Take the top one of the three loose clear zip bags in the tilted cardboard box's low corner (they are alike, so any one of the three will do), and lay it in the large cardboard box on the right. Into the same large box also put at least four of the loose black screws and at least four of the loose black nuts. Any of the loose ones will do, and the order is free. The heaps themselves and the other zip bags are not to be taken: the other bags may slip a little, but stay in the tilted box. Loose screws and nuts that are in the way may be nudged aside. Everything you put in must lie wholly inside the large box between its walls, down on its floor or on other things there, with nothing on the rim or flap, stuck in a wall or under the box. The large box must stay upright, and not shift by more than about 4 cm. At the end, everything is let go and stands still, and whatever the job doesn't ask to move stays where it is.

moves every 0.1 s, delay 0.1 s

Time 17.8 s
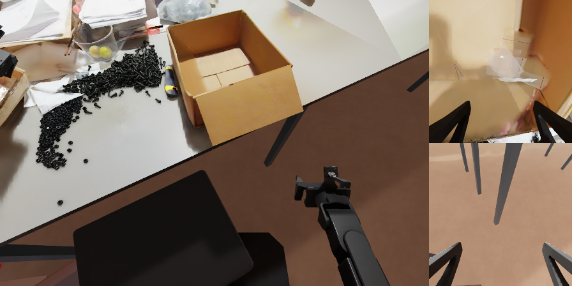C560 R582649303511556582599486496099e583599190 L355593348452587508511496599076e387537277

L497512498
L500510498
L502508498
L503507499
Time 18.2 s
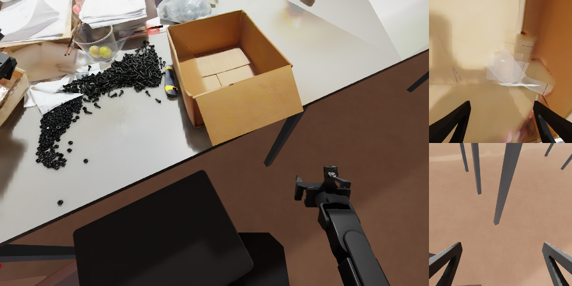C560 R582649303511556582599486496099e583599190 L353594348452587508510497599076e387537278

L503507498
L504507499
L504507499
L503505499
L501502499
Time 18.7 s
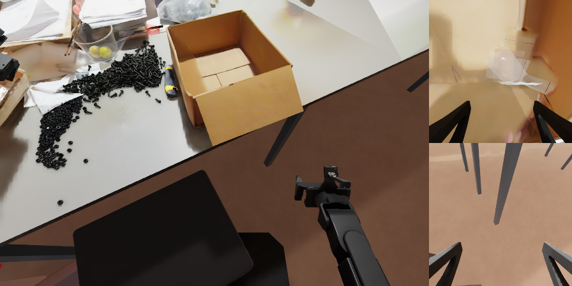C560 R582649303511556582599486496099e583599190 L354596347452587507511497599076e388538278

hold
hold
L495504503
L490508506
L489509504
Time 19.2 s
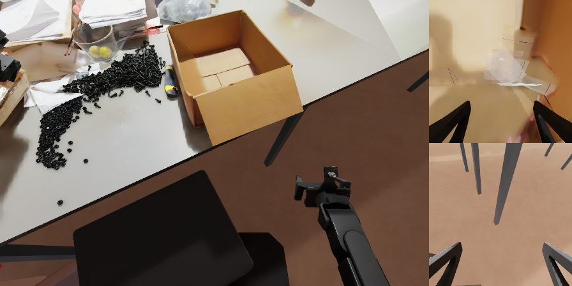C560 R582649303511556582599486496099e583599190 L352598348452587508512498599076e389538278

L489505503
L490502503
L493500504
L494498505
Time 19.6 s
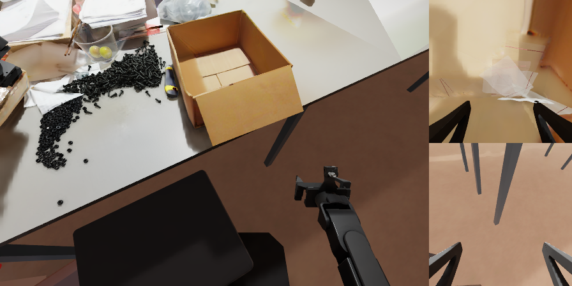C560 R582649303511556582599486496099e583599190 L349602348452588506511499599076e390539280

L494497505
L494498504
L495497504
L498495505
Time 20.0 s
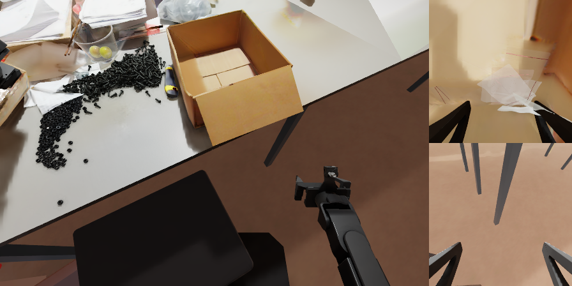C560 R582649303511556582599486496099e583599190 L346604348452588506511499599076e391539282

L499493505
L500492506
L501492506
L501492506
